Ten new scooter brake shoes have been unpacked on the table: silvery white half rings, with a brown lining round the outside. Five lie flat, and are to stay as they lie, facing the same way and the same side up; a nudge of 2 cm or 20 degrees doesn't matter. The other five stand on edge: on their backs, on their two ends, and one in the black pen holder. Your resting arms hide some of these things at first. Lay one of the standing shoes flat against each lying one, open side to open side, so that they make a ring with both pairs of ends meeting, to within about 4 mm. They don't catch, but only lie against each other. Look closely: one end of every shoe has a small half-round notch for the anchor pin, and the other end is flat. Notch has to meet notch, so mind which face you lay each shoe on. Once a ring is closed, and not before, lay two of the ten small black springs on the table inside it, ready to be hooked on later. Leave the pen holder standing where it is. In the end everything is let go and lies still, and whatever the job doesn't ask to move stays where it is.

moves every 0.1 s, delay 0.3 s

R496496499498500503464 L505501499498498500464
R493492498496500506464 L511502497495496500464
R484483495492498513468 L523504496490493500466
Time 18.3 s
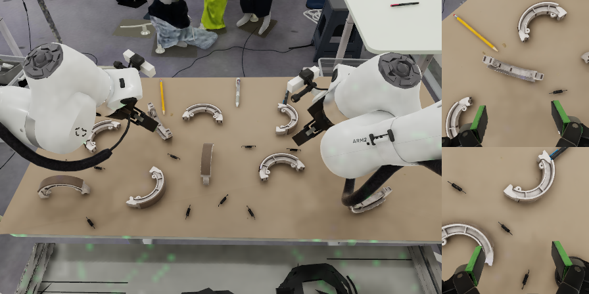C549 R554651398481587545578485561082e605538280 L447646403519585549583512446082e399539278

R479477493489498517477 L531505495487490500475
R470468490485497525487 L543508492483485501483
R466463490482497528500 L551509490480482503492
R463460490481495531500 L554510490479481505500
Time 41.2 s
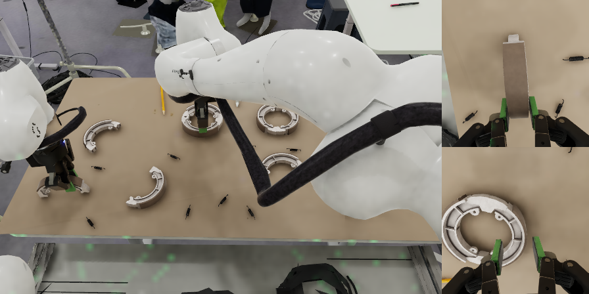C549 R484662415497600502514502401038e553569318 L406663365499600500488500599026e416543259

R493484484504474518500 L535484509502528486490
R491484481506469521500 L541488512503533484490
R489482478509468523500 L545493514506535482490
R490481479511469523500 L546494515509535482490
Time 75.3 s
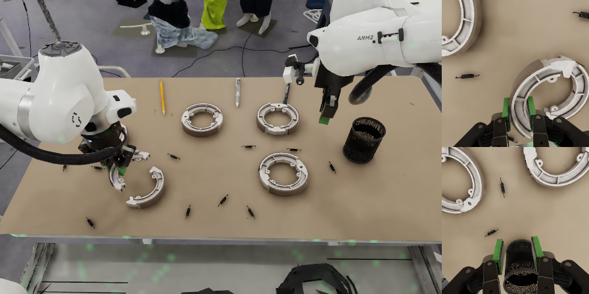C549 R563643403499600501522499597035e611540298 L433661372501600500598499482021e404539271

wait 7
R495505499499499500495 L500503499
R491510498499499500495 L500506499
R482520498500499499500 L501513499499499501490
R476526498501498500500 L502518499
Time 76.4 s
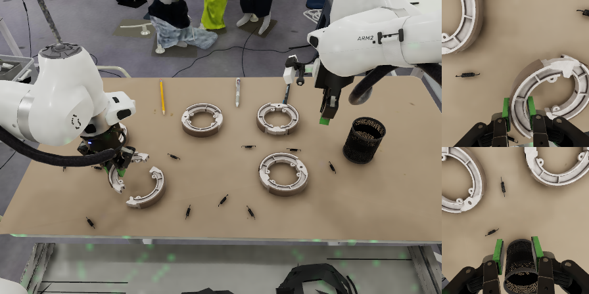C549 R563644403499600500522500598034e610540298 L433662372500600500598500482021e404539271

R473533497 L504521499
R473536498500498501500 L503519499500500501490
R479535499 L503513499
R484534499 L504508500
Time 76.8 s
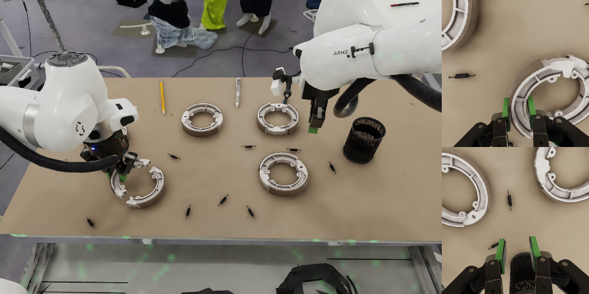C549 R556652401500600500520500598030e601541300 L433667371499600499599500483021e404539274

R493526500 L503503501
R498521501 L502502500
R500513502 L501502500
R500510501 L501502500
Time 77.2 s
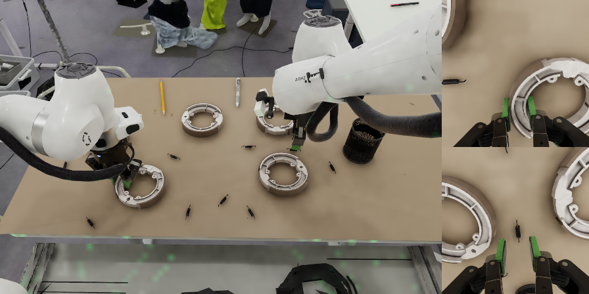C549 R548666400500600499518500598030e587543303 L434671370498600499599501483021e405539278

R499504500 L501502501
L501502501
hold
hold
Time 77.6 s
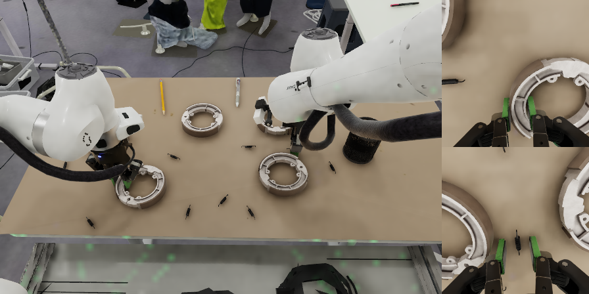C549 R548672400500600499518501598030e582545304 L434671370498600499599501483021e405539278

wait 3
R500500500500499500470 L500501500499500500517
R500500500500499500470 L500501500499500500517
R500500500500500500474 L500495500500500500517
R500500500500500500483 L500488500500500499510
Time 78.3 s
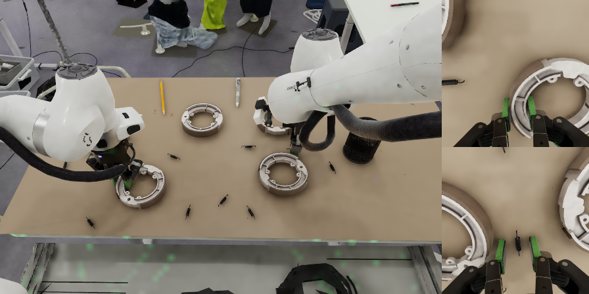C549 R548672400500600500518500598028e582545304 L435672370498600499599501483021e405539278

R500498500500500500493 L499477499
R500495500500500500494 L499472498
R500488501500503500494 L504472501500495500500
R500483503500507499494 L508475503500491500500
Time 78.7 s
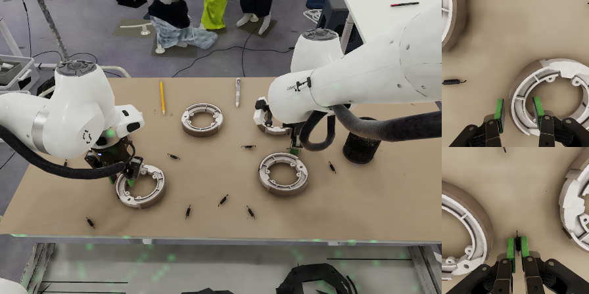C549 R548672400500600500518500598006e582545304 L435669371499600499599501483038e405539277

R499478508500515499494 L514484509500484500500
R499478511500520499494 L518491512500478500500
R498481519500528499494 L525500518500471501500
R498485524499534499494 L530503521500466501500
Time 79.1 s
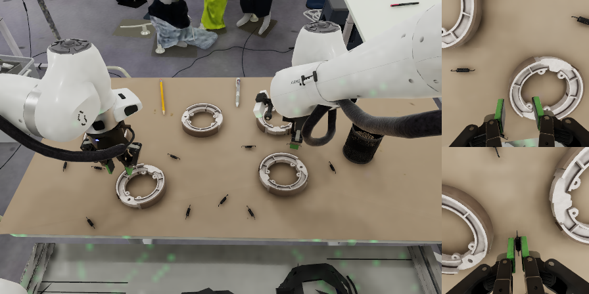C549 R547667401499600500526500596006e585544304 L437659372499600499600501494038e405539272

R496492532499537499494 L532503525500464501500
R494497534499538499494 L531503525500462500500
R494499535500537499494 L530503524501463500500
R494499534499536499494 L530503523501465501500
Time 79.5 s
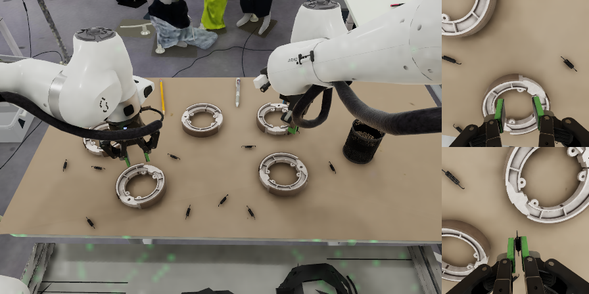C549 R546660410499600501566500576006e581546305 L447659380499600499592501538038e408539282

R495502529499531500494 L524505519500470501500
R495506524499525500494 L520508517500476501500
R496514515500517500494 L511514511500484500500
R497518510500511499494 L509518507500490500500
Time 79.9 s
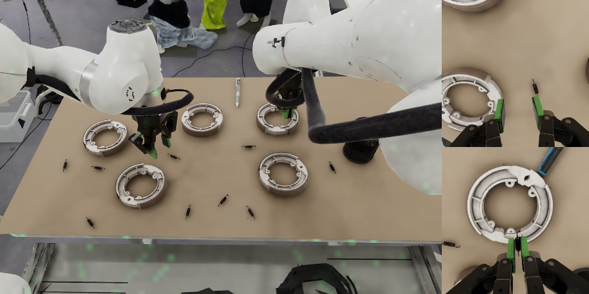C549 R544659424500600501595500530006e569554312 L459661390500600500560500580038e409541296

R498522505500505500494 L503519502500495500500
R499521503 L500519502
R500516501 L499513500
R500511501 L499509500
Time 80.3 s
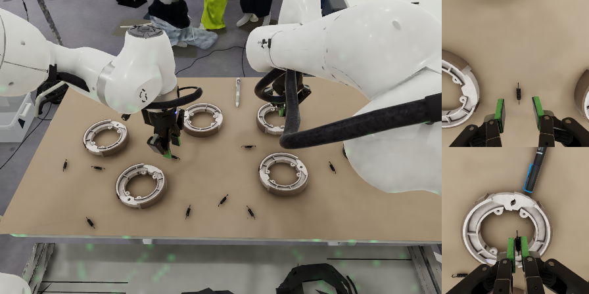C549 R543665429500600500600500508006e563560317 L464667394501600499541500591038e410543305

R498505501 L499503500
R499502501 L498500500
hold
hold
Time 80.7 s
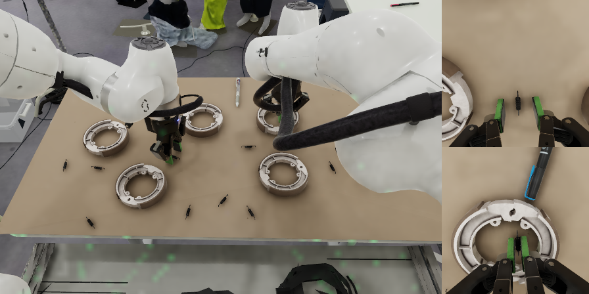C549 R543671429500600500600500507006e562562319 L464672394500600500540500592038e410544309

hold
hold
hold
hold
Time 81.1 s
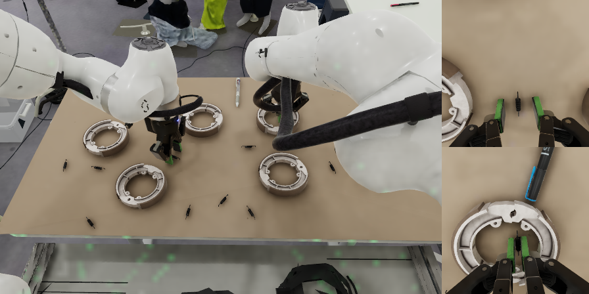C549 R543671430500600501600500507006e561562319 L464673394500600500540500592038e410544309

hold
hold
hold
R500500500500500499515 L500500500500500500462
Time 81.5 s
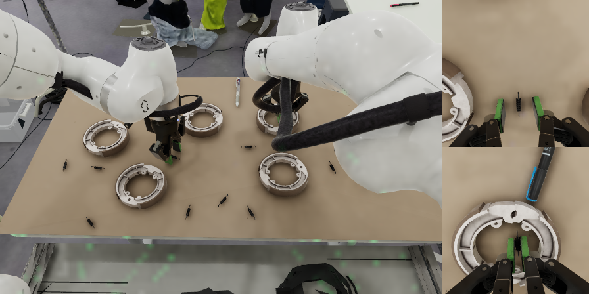C549 R543671430500600500600500507006e561562319 L464672394500600500540500592038e410544309

R500500500500500499515 L500500500500500500462
R500494500500500500514 L500500500500500500465
R501487500500500500505 L500500500500500500473
R501478499 L500497500500500500482
R501475497 L500494500500500500491
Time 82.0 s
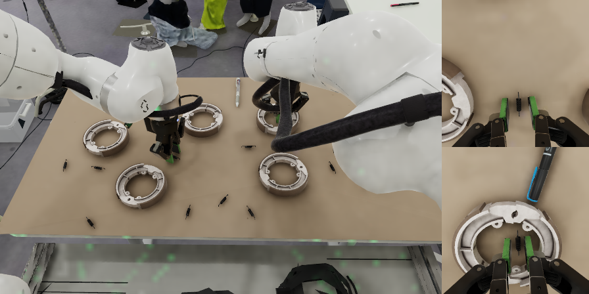C549 R543671430500600501600500507019e561562319 L464672394500600500540500592022e410544309

R504477490499498499500 L503486504500500500494
R508479484498496498500 L506481507500500500494
R515487472497492496500 L512477518499499500494
R520494464497489495500 L517478526
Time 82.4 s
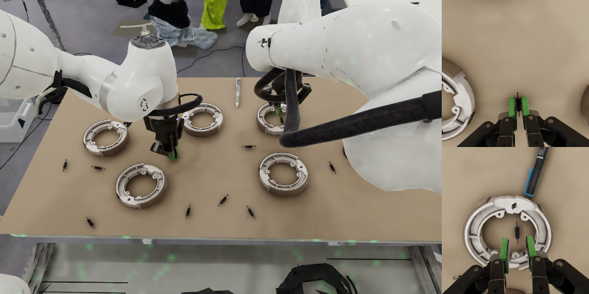C549 R543663430500600500600500508021e564559317 L464671394500600500540500592006e410544308

R527502451495486495500 L525483541
R531504445495484495500 L530489548500498500494
R533504442494484495500 L529499547
R531504443494484495500 L526504542
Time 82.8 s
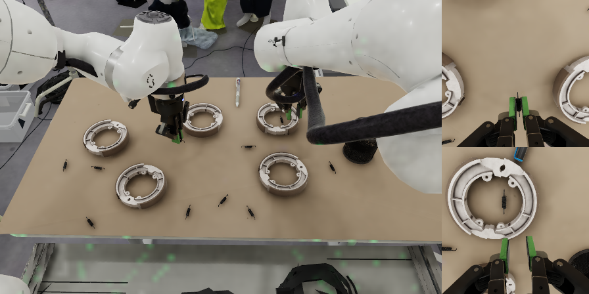C549 R550659418506600496598495521021e572552310 L469661403500600500540500592006e411546312

R526503452495487496500 L518513530499499501494
R522502461496489496500 L513518522
R514501475497493498500 L506522510
R508501483498495498500 L503521505
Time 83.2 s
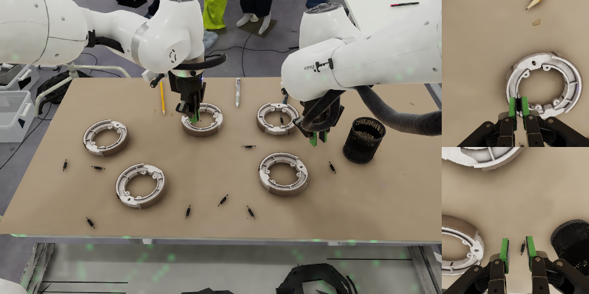C549 R564661396516598489589491544021e590543302 L479661421500600500538500592006e414555327

R502500493 L501516501
R500500497 L501512501
L501506501
L501503501
